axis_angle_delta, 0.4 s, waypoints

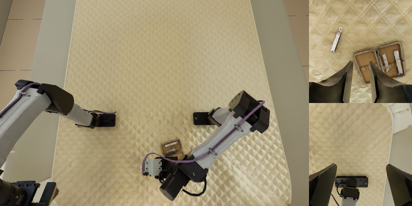R 273 -356 320, 47 -2 -88, 1 -100 2, 87. L 225 46 91, 1 -48 -88, -100 3 -3, 29. Camera 131 -2 852, -26 0 -97, 2 100 0

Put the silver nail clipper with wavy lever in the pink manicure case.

right position: 0.0 0.0 0.0
left position: 5.1 -1.9 -1.8; rotation: 0.02 0.09 -1.00 22.9; gripper: 3.2
